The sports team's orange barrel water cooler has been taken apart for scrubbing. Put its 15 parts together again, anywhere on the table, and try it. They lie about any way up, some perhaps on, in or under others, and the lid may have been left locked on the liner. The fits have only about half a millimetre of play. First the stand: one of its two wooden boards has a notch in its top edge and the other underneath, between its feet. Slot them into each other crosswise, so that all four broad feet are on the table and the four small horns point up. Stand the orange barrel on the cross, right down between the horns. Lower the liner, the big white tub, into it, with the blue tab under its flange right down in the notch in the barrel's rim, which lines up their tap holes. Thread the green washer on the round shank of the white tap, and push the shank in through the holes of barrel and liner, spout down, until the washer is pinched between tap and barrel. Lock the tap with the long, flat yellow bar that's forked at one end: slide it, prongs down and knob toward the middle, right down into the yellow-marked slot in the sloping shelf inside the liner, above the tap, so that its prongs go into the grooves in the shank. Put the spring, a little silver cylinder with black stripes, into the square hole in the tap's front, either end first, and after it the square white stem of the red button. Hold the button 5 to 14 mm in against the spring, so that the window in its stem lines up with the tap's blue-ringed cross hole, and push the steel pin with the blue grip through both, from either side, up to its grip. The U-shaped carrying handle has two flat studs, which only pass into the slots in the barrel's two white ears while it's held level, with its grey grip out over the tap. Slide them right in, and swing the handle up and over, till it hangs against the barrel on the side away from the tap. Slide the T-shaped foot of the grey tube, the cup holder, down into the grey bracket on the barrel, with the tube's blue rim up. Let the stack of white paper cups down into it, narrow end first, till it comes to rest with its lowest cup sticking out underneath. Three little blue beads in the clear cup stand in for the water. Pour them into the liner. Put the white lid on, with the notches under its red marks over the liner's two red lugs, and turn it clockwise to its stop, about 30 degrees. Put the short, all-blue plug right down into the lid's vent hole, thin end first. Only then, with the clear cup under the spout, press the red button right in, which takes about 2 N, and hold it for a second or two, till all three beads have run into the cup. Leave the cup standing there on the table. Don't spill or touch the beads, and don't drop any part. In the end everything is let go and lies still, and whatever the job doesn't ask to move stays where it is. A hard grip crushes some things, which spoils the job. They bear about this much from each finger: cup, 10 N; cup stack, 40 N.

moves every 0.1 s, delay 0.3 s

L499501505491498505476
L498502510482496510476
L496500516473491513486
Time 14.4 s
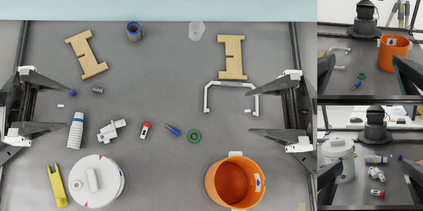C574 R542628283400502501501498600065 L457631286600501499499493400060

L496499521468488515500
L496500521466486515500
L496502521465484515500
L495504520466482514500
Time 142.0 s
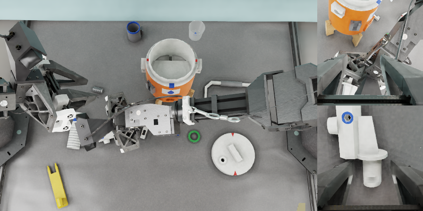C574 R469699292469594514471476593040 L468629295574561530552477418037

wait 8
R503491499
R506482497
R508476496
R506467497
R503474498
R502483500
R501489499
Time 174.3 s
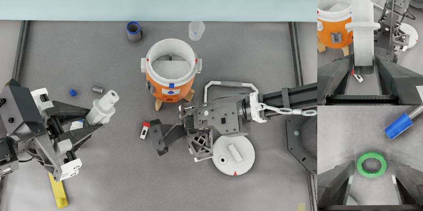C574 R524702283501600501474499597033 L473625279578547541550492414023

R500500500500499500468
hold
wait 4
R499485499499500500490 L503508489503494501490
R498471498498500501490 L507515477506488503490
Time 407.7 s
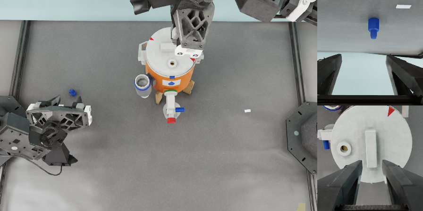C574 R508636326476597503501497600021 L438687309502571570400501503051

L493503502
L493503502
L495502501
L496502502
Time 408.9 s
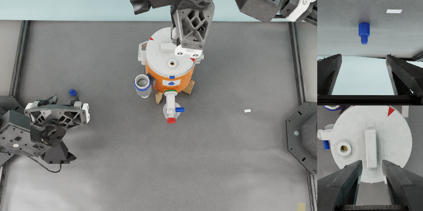C574 R508636326476597503501497600021 L436689310500571571400498501036

L500513514
L500513514
L500510510
L500507507
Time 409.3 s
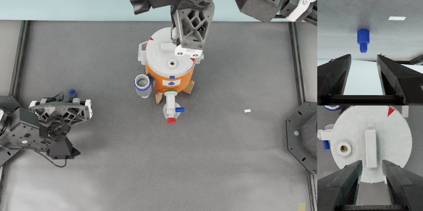C574 R508636326476597503501497600021 L436694314497571571400498498029

L500503504
L500501502
hold
hold
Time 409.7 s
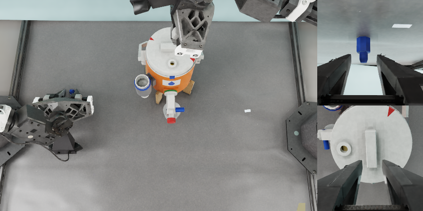C574 R508636326476597503501497600021 L436696317497571571400498498029

hold
L500500500500499499472
L499500500500499500472
L500500500500500500485
L500500500500500500493
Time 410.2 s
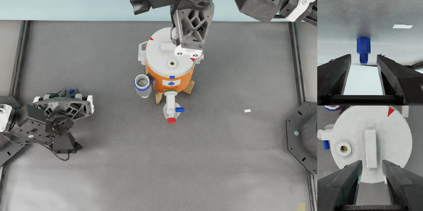C574 R508636326476597503501497600021 L436696317497571571400498498015

L500500500500500500493
L500500500500500500493
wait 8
R502497495495502505521 L504485499500499496493
R503492490490503510521 L506470499500498493493
R506487488486504513512 L519455496499495480493
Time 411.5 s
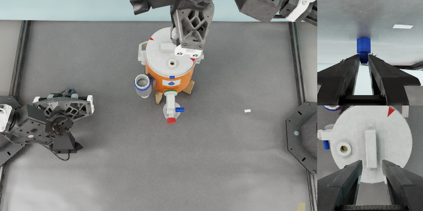C574 R508636325475597502501498600025 L436696317497571571400499497009

R508484488486505515500 L533447492498491469493
R508485486486504515500 L542443490497490461493
R507485485486504515500 L545443488497490458493
R506485484486503515500 L546444489497490457493
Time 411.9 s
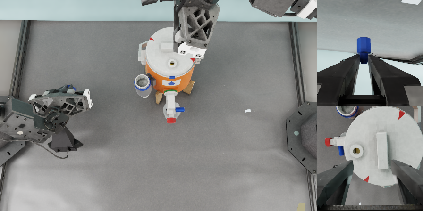C574 R509633322463592491505512599042 L440684317506571571402517490009

R507486485485503515500 L547445488497490457493
R507486486485504515500 L547447488498491457493
R507486485485504515500 L547448488498491457493
R506486484485504516500 L547450488498491457493
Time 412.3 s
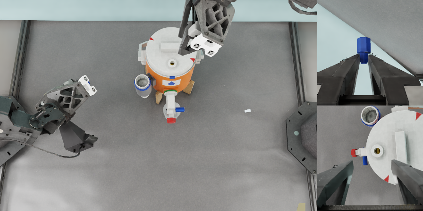C574 R510628317447582478506530595042 L454667314529564571425561475009

R506488485485504515500 L546454488498490458493
R500493485488504513500 L546458488499490458493
R495498485490503510500 L545460488499490458493
R495501490494501506500 L545463488499491458493
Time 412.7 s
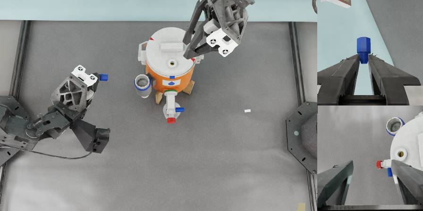C574 R512623312431565468503547588042 L468652311547546575470588464009

R498502493497500502500 L544465487500491457493
R500502495 L543468487500490457493
R500502496 L543470487499490457493
R500502495 L540474488499491459493
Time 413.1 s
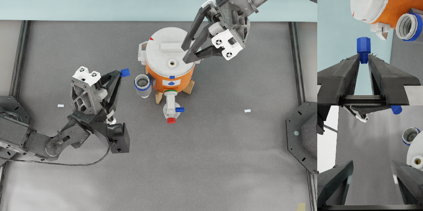C574 R511622310425557465502554584042 L483642308552522582522590461009

R500502495 L538477488499491461493
R500501497 L532480490500492467493
R501500498 L526482492499493472493
L515485494500496482493
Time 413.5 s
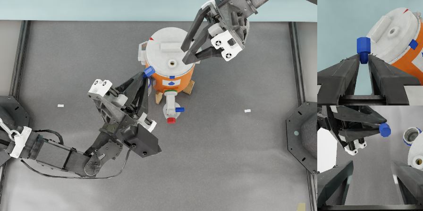C574 R510622309425556465502554584042 L497636305546500589566567466009

L507487496500499491493
L503488498500500495493
L502488498499501496493
L501488498499501496493
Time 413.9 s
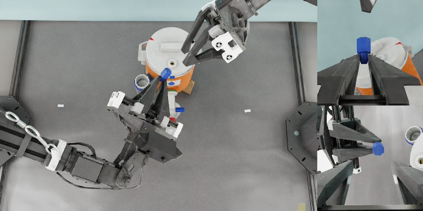C574 R511622309425556465501555584042 L503635303539491592581551471009

L502489498500501496493
L501490498500500496493
L500492499
L499494500
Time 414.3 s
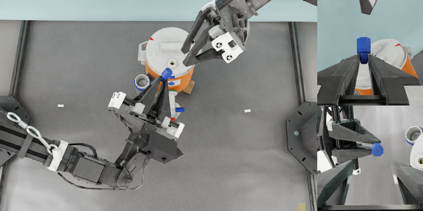C574 R511623309425556465501555584042 L503634303539490591581550470009

L499497500
L499497500
L499497500
L499498500
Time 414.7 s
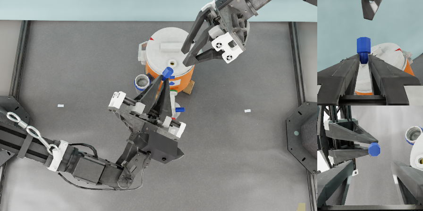C574 R511623309425556464501555584042 L503632303539490592582549471009

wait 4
R490506497499500500492
R481514493499499499492
R478518491
R480517492
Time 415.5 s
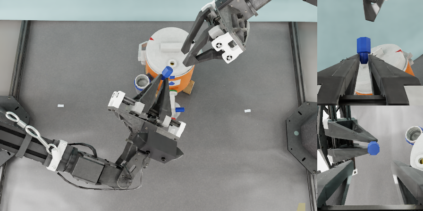C574 R510623308425556465501555584039 L503632303539489592583548471009

R485511496
R489507499
R493504501
R496502502
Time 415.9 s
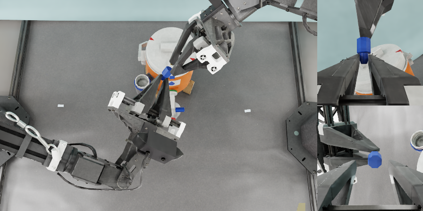C574 R504628304426557463501555583034 L503632303539489592583548471009

R497501502
R497501502
R497502502
R497502502
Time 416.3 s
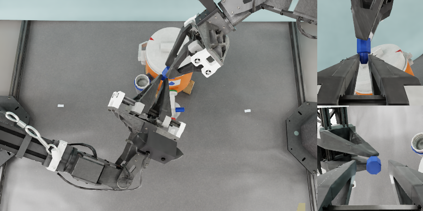C574 R503629304426557463501555583034 L503632303539489592583548471009

R498500502
R498499501
R499499501
hold
hold
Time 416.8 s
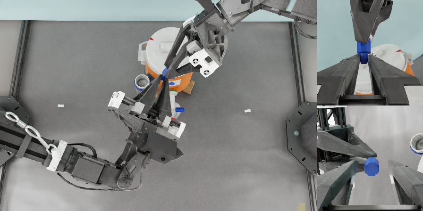C574 R502629305427557463501555583034 L503632303539489592583548471009

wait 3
R500499500500500500466
R500499500500500500466
R500499500500500500481
R500500500500500499487
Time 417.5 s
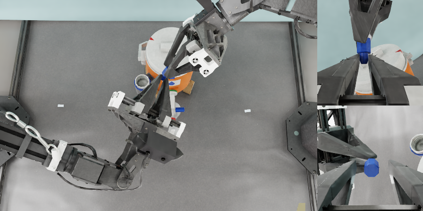C574 R502629305426557463501555583017 L503632303539489592583548471009

R500500501500501499487
R501501500500500500487
R500500501
hold
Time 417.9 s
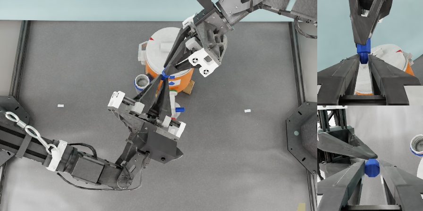C574 R502629305427557463501555584014 L503632303539489592583548471009

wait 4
L500500500500501501514
L500501501500500501508
hold
hold
hold
